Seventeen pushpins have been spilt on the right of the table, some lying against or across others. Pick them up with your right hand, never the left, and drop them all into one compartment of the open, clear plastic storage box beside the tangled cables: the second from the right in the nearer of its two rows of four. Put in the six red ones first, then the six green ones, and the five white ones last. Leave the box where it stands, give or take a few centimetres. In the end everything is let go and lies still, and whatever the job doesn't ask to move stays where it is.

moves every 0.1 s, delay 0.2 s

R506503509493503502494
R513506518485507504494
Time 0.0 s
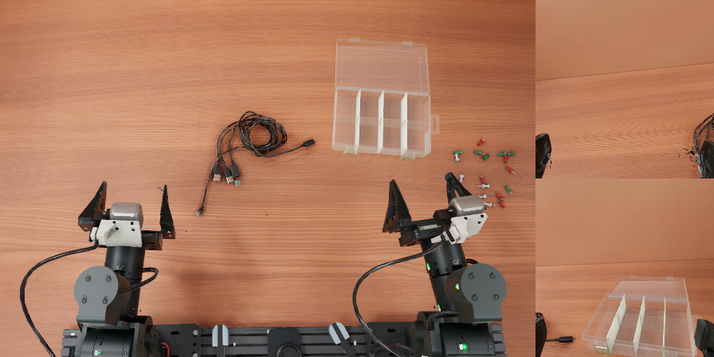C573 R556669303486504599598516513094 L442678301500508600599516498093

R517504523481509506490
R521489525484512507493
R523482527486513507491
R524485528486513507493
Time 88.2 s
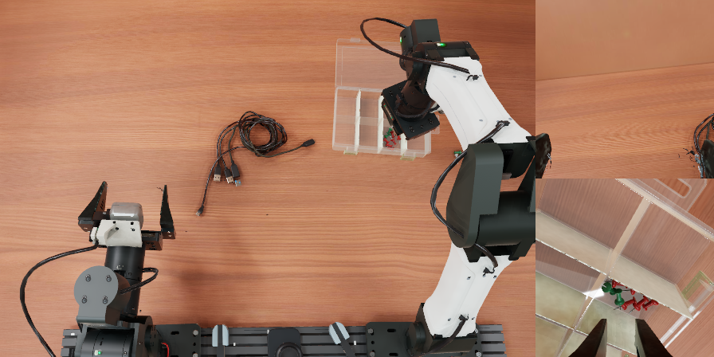C573 R560707341500600500536500407018 L442678301500508600599516498093

R504467507497505500500
R518463511502506500500
R532473513507506500500
R541485501503506500500
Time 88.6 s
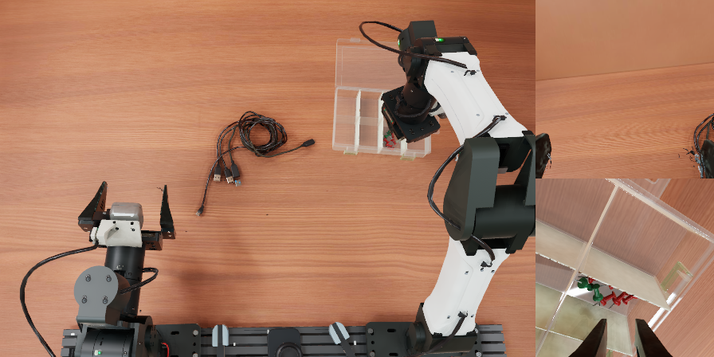C573 R560706339500600492535492407018 L442678301500508600599516498093

R546486497503505500500
R544485495503504500500
R544487493503503500500
R545488491503503500500
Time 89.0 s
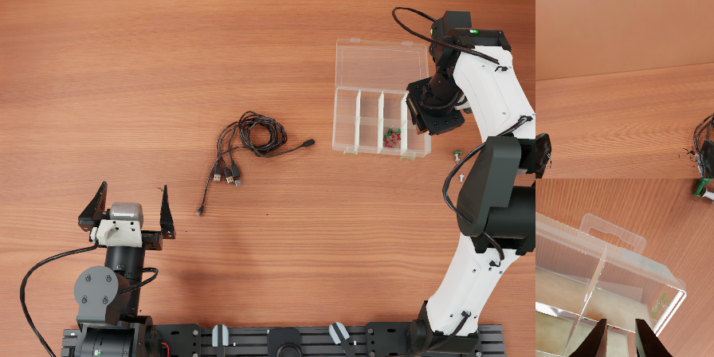C573 R574704340499600494526494404018 L442678301500508600599516498093

R543489490503502500500
R543488490503502500500
R543488491503501499500
R542489492503501499500
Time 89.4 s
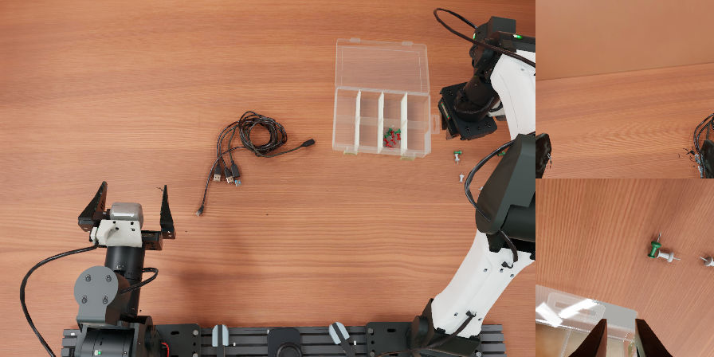C573 R586705337498600492521493402018 L442678301500508600599516498093

R542491493503502499500
R543493494503503499500
R546495496503503499500
R546497498503502499500
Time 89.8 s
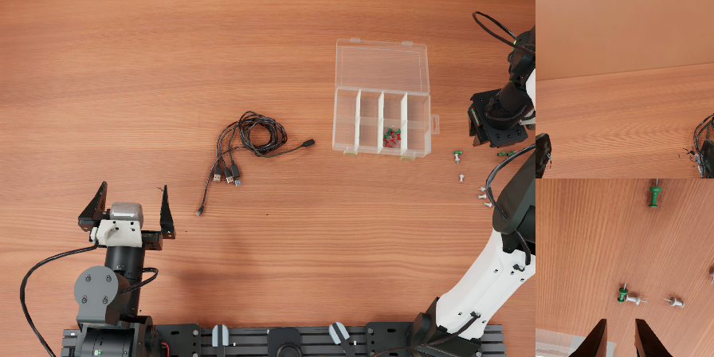C573 R601705333498600493515493401018 L442678301500508600599516498093

R541498499503501499500
R532498499
R520502503
R513506505503499499500
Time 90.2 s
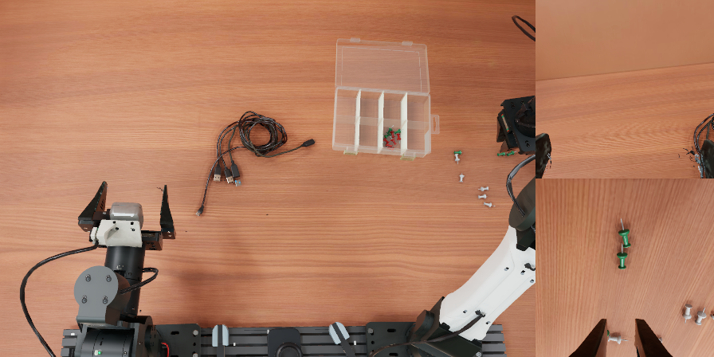C573 R613706330497600493511494401018 L442678301500508600599516498093

R508509506
R506510502
R504510499
R503511497
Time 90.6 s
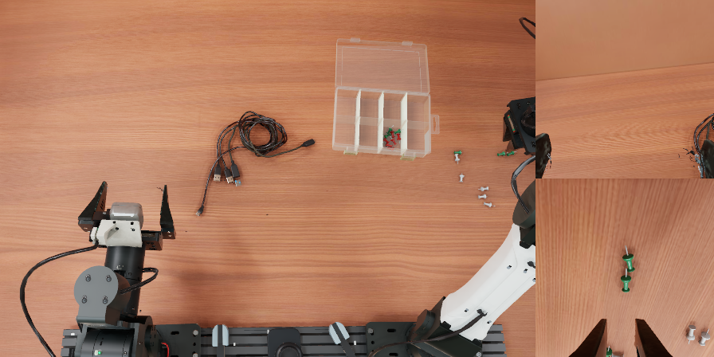C573 R615708332499600497512497401018 L442678301500508600599516498093

R503512497
R503512497
R503510496
R503507496
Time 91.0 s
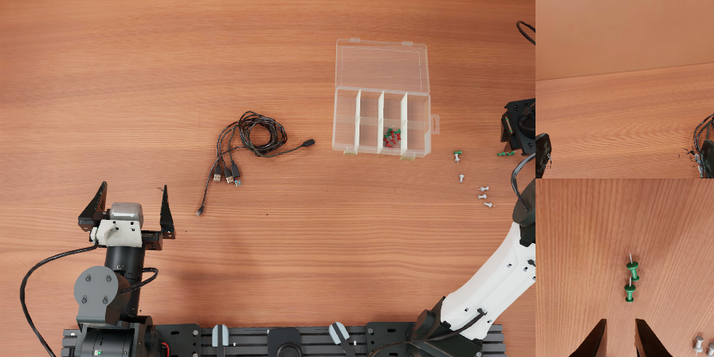C573 R615711333499600497512497401018 L442678301500508600599516498093

R503504497
R503503497
R503503497
R503503497
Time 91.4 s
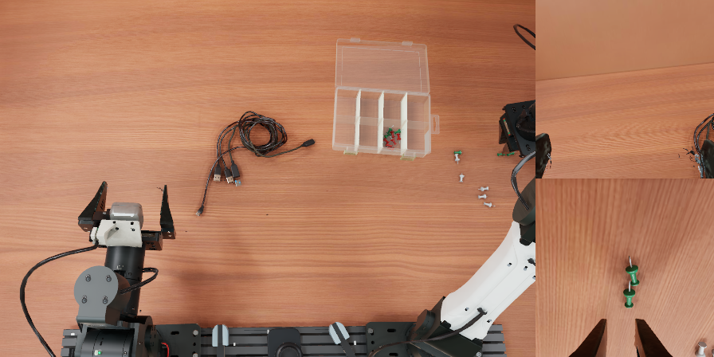C573 R615712332499600496512496401018 L442678301500508600599516498093

R503502497
R502502498
hold
hold
hold
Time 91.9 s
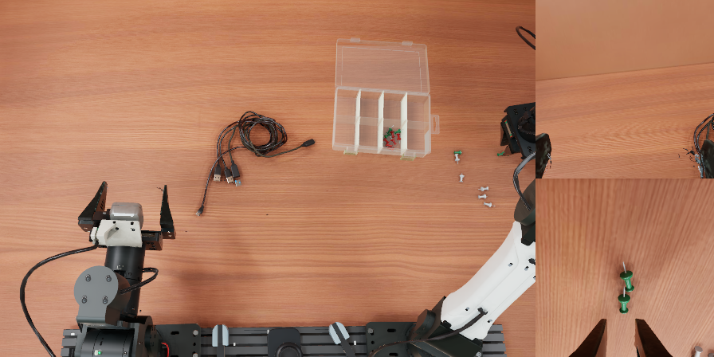C573 R616713332498600496512496401018 L442678301500508600599516498093

hold
R499507500
R499513499
R499518497
R499519497
R499512498499500500482
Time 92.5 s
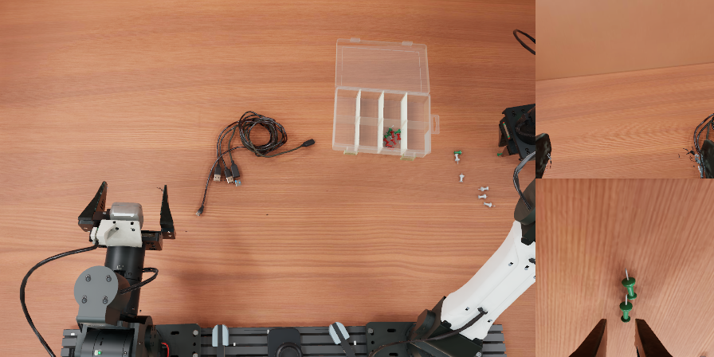C573 R616716332499600496512497401018 L442678301500508600599516498093

R499505499499500500482
R499503496498500500495
R499503496498500500495
R499503496498500500495
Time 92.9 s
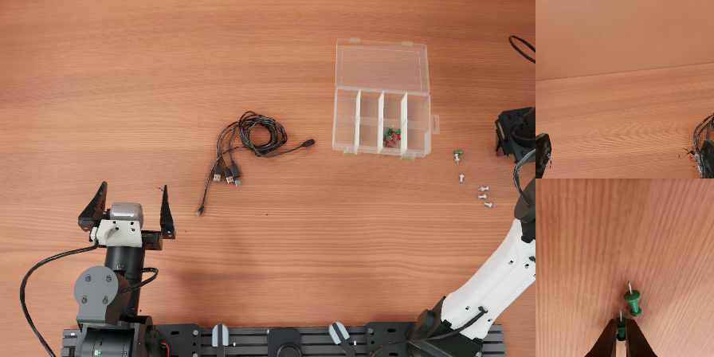C573 R616718332498600498512498401007 L442678301500508600599516498093

R504481504
R509458513
R512459518
R513470520506500496495
R506487508503500497495
R504491504
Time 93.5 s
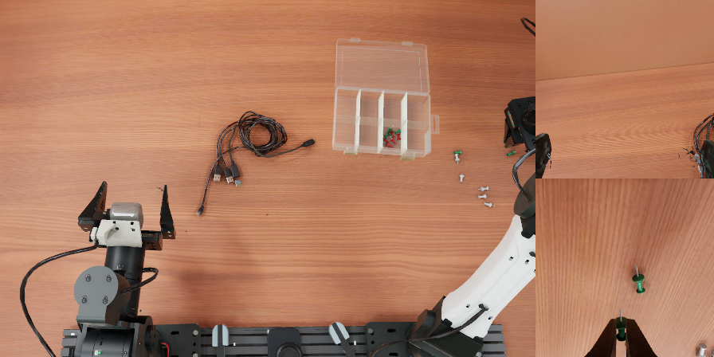C573 R618710335497600496512496401007 L442678301500508600599516498093

R504491504
R504491504
R504491504
R503493503
R502496501
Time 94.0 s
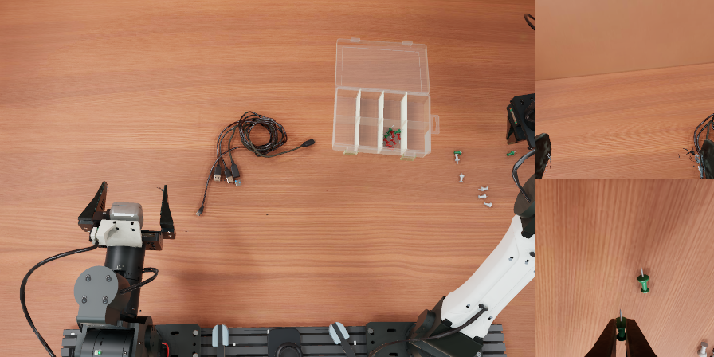C573 R618710335497600496512496401007 L442678301500508600599516498093

R502496500
R501497500
R501497500
R500497500
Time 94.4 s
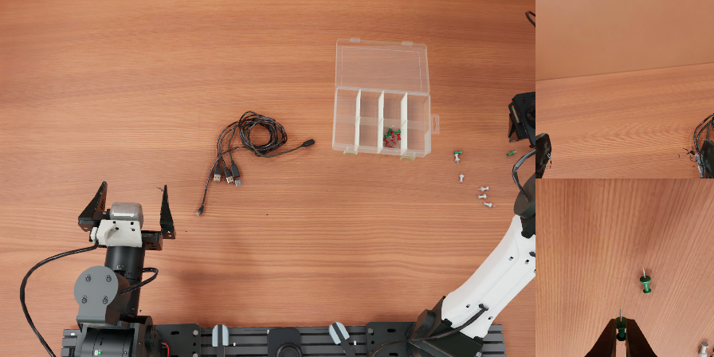C573 R618709336498600496512497401007 L442678301500508600599516498093

R500498501
R500498501
R500498501
R500498501
R500498501
R500498501
R500498501
R500498500
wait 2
R486494497
R472489493500499500495
R463486488
R454489488499498501495
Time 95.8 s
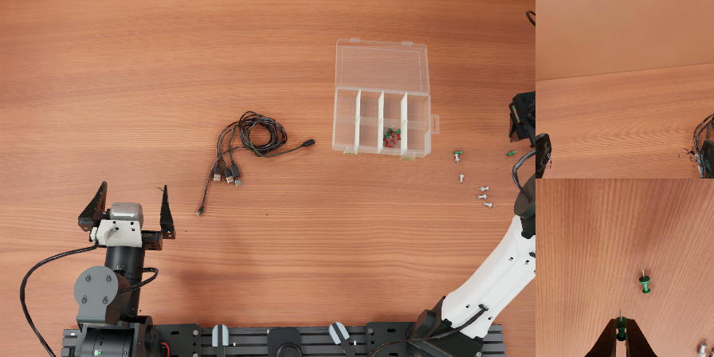C573 R617707335499600497512497401007 L442678301500508600599516498093

R452495488
R454500488498499501495
R455503489
R454504489
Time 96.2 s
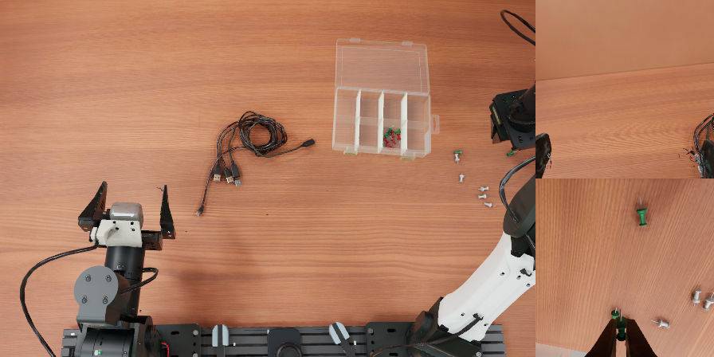C573 R603702332499600497516497401007 L442678301500508600599516498093

R455505489498501501495
R455506490498500501495
R456507492
R454507494499500501495
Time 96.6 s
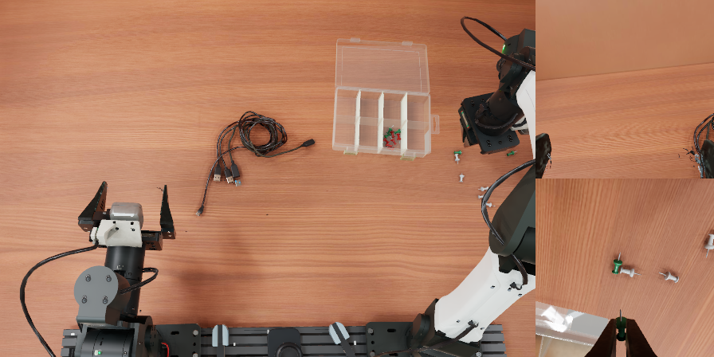C573 R590701331499600496518497402007 L442678301500508600599516498093

R453507496
R455507496
R457507503498502500495
R460508510498502500495
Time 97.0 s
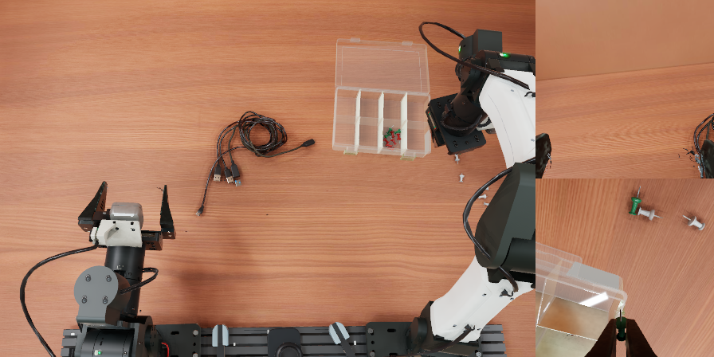C573 R574701331500600497522497402007 L442678301500508600599516498093

R463508516498501500495
R475517520
R485527516496501500495
R493536508495501500495
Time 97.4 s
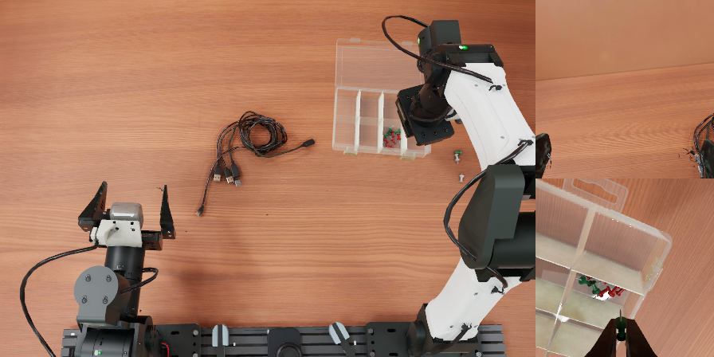C573 R563700336500600500523500403007 L442678301500508600599516498093

R495539502496500500495
R495531500496500500514
R496526492494500500512
R496524489493500500509
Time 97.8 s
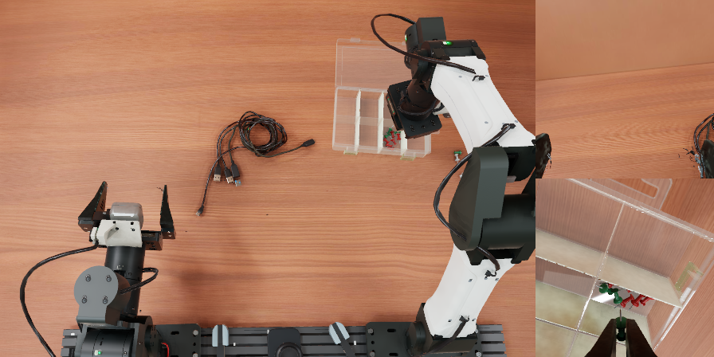C573 R562705341499600501522501403008 L442678301500508600599516498093

R496522489494500500500
R496522489494500500500
R496522489494500500500
R498497497494499500500
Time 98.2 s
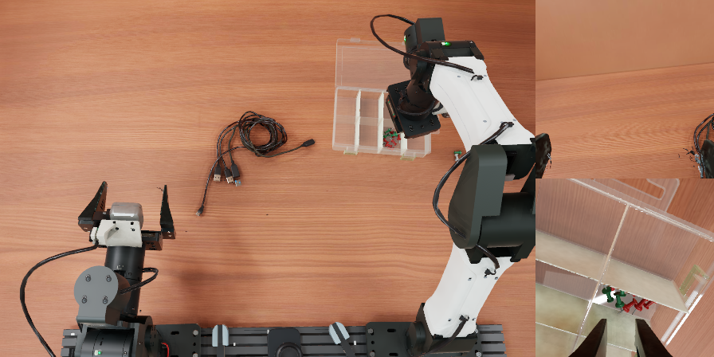C573 R561706341500600501522501403018 L442678301500508600599516498093

R501469507497498500500
R516464512
R531473514506497500500
R542486502503497500500
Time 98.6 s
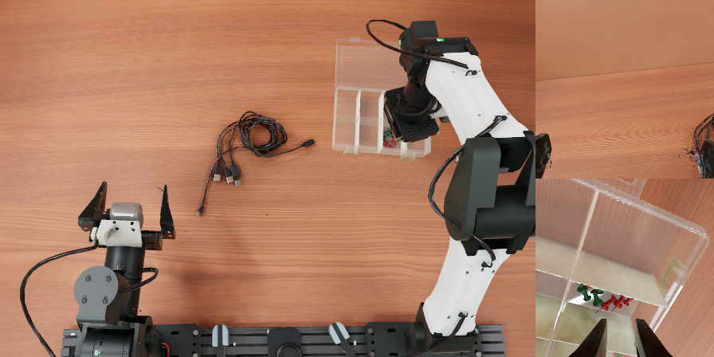C573 R561706339500600492523492403018 L442678301500508600599516498093

R548487499503497500500
R547487498503495500500
R545487496503494500500
R545488495503494500500
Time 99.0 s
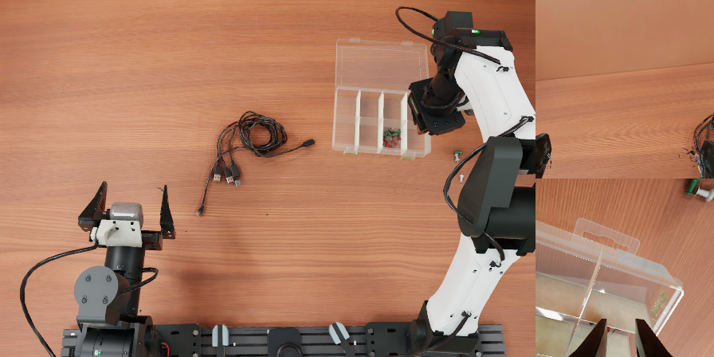C573 R575704340499600493523494403018 L442678301500508600599516498093

R546489494503494500500
R545490494503494500500
R545491495503494500500
R545492496503494500500
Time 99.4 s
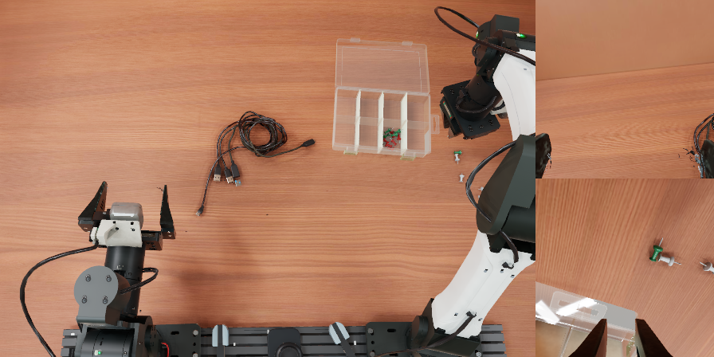C573 R589704337499600493525494403018 L442678301500508600599516498093

R546494498503494499500
R547496498503494499500
R546499497502494500500
R546500497502494500500
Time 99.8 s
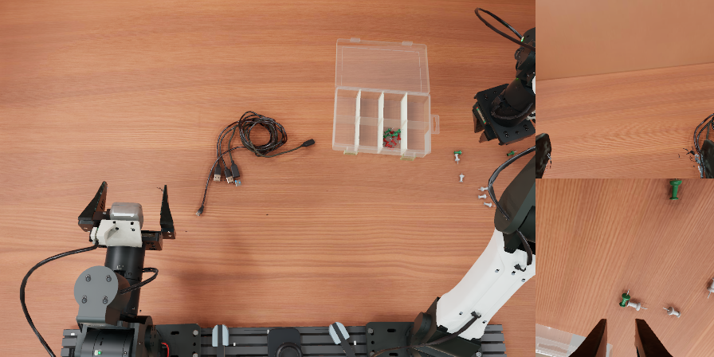C573 R603703335499600495527495404018 L442678301500508600599516498093

R545500497502494500500
R540499498502494500500
R532498499502495500500
R520503501502495499500
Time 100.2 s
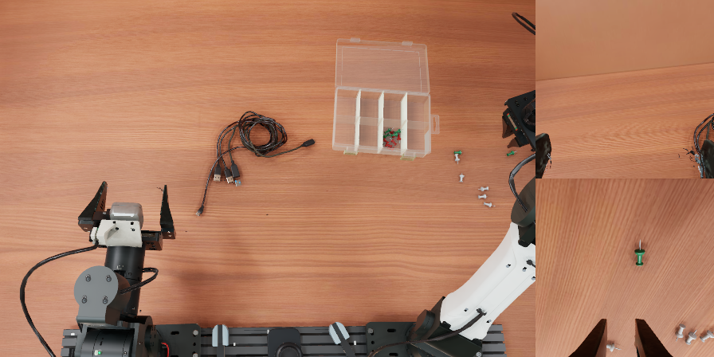C573 R617705333499600495530496405018 L442678301500508600599516498093

R511507502502496499500
R506510502
R504512500
R502514496
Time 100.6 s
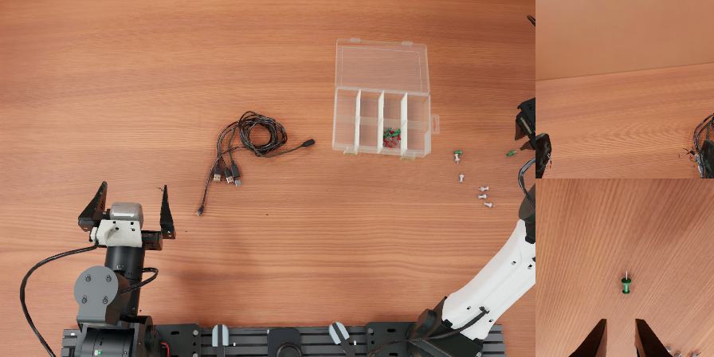C573 R621706333499600496533497406018 L442678301500508600599516498093

R502514496
R502513497
R502512497
R502511496
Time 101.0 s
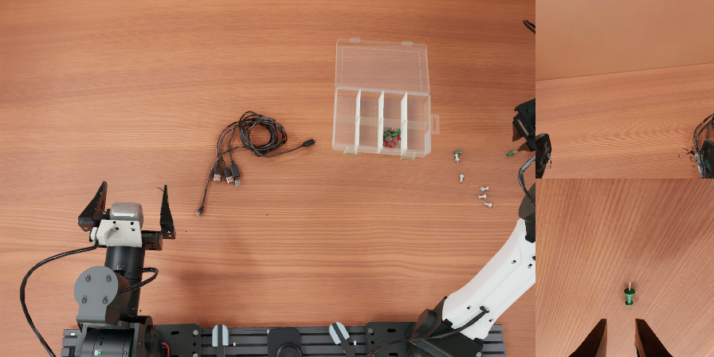C573 R621710333500600497533497406018 L442678301500508600599516498093

R502509496
R502506497
R503504497
R503504497
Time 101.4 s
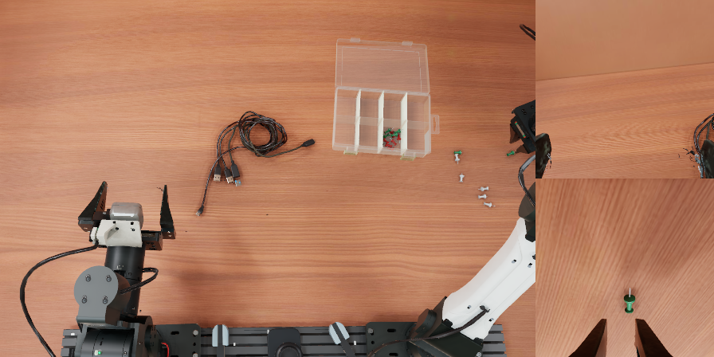C573 R621712333500600497533497406018 L442678301500508600599516498093

R503504498
R503504497
R503503498
R502502498
R502501499
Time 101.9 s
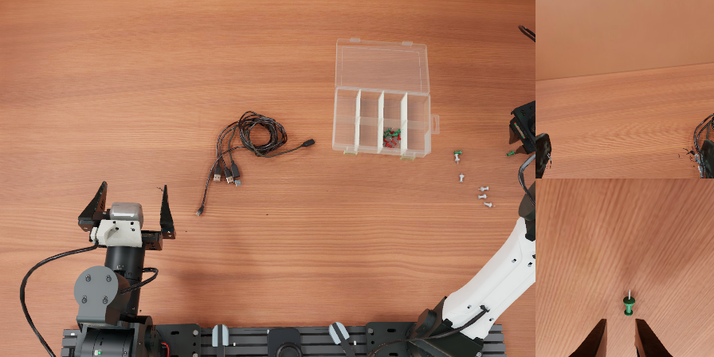C573 R621713333499600496534497406018 L442678301500508600599516498093

hold
hold
hold
hold
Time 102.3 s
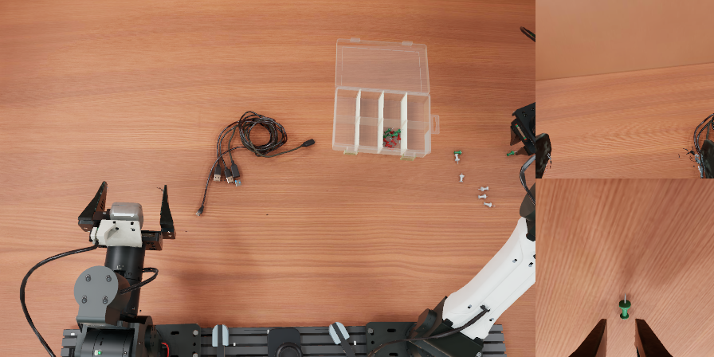C573 R621713333499600496534496406018 L442678301500508600599516498093

R501506499
R502513499
R501518497
R500520497
R499513498499500501482
R499505499499500501482
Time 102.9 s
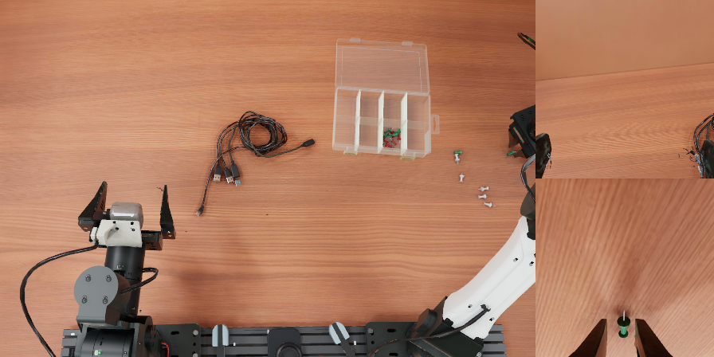C573 R622718332499600496534497406018 L442678301500508600599516498093

R499503497498500501495
R499503497498500500495
R499503497498500500495
R494480500
R489456503
R494458509
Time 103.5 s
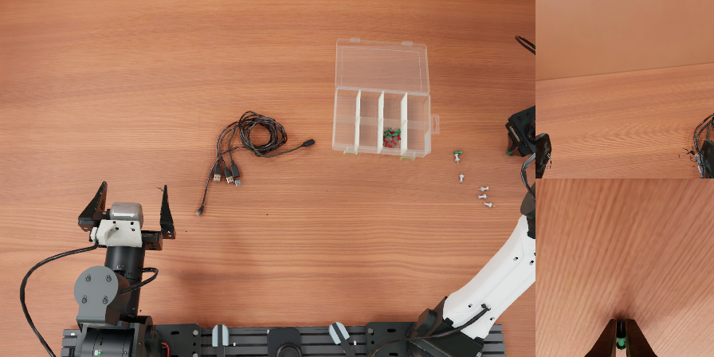C573 R622718332499600497534497406007 L442678301500508600599516498093

R502466518506501495495
R500476513505501496495
R499479510504501497495
R500479510504500497495
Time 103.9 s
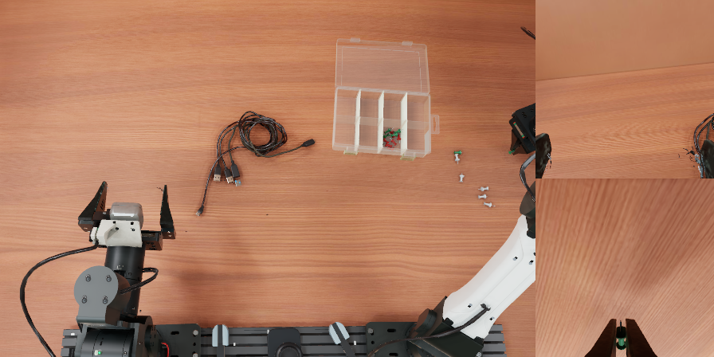C573 R620713331496600493534494406007 L442678301500508600599516498093

R500479510505500497495
R500482509504500497495
R500485506503500497495
R501488504503500498495
